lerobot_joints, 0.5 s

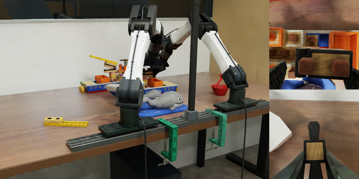R joints 2 135 103 -18 -3 -1, 604 -221 76, 65 6 -76, 9 -100 -1, 31. L joints -44 128 110 -53 -19 -38, 411 -55 108, 44 3 -90, -3 -100 -5, 85. Camera -784 651 379, 86 -46 -24, -47 -88 0
{"right_j1.pos": 1.6, "right_j2.pos": 134.5, "right_j3.pos": 103.2, "right_j4.pos": -17.8, "right_j5.pos": -2.6, "right_j6.pos": -1.2, "right_grip.pos": 32, "left_j1.pos": -43.9, "left_j2.pos": 128.3, "left_j3.pos": 109.6, "left_j4.pos": -52.6, "left_j5.pos": -18.5, "left_j6.pos": -37.9, "left_grip.pos": 89}

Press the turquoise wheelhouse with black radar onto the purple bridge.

{"right_j1.pos": 3.0, "right_j2.pos": 128.1, "right_j3.pos": 116.6, "right_j4.pos": -36.4, "right_j5.pos": -6.2, "right_j6.pos": -7.6, "right_grip.pos": 21, "left_j1.pos": -43.6, "left_j2.pos": 119.1, "left_j3.pos": 107.8, "left_j4.pos": -56.9, "left_j5.pos": -19.3, "left_j6.pos": -39.1, "left_grip.pos": 88}
